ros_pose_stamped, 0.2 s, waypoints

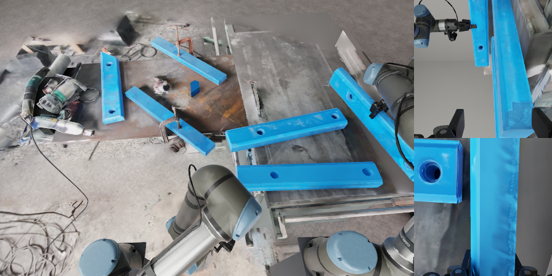R 565 -728 145, -1 3 -100, 25 -97 -3, 40. L 214 -80 61, 71 -71 1, 0 -1 -100, 74. Camera -103 47 995, 56 0 -83, -3 -100 -1
right_pose: {position: {x: 0.5647, y: -0.7284, z: 0.1450}, orientation: {x: -0.992, y: -0.126, z: 0.002, w: 0.013}}
right_gripper: {position: 0.0404}
left_pose: {position: {x: 0.2137, y: -0.0799, z: 0.0613}, orientation: {x: -0.270, y: 0.649, z: -0.658, w: 0.270}}
left_gripper: {position: 0.0745}

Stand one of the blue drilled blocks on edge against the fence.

right_pose: {position: {x: 0.5682, y: -0.7399, z: 0.1429}, orientation: {x: -0.994, y: -0.108, z: 0.002, w: 0.014}}
right_gripper: {position: 0.0005}
left_pose: {position: {x: 0.2194, y: -0.0693, z: 0.0529}, orientation: {x: -0.270, y: 0.650, z: -0.657, w: 0.270}}
left_gripper: {position: 0.0749}
